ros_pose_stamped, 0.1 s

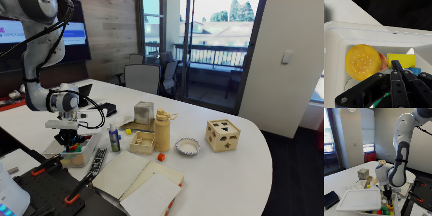R 309 216 87, -32 -7 -94, -58 81 14, 0. Camera -8 -532 643, 78 45 -44, 49 -87 -1
pose: {position: {x: 0.3095, y: 0.2162, z: 0.0875}, orientation: {x: 0.311, y: -0.935, z: -0.019, w: 0.167}}
gripper: {position: 0.0004}

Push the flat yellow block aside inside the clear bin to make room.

pose: {position: {x: 0.2700, y: 0.2308, z: 0.0457}, orientation: {x: 0.297, y: -0.926, z: -0.034, w: 0.229}}
gripper: {position: 0.0002}
